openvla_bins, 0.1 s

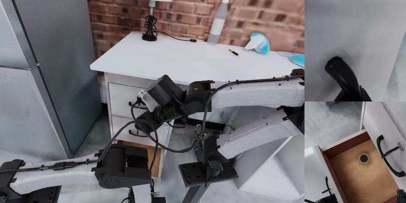R -32 76 574, -60 32 73, 60 -43 68, 72. L -91 429 755, -24 9 97, -18 97 -14, 8. Camera 248, 9 -80 -60

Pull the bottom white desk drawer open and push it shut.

135 117 115 128 126 127 196 131 117 143 128 128 128 0
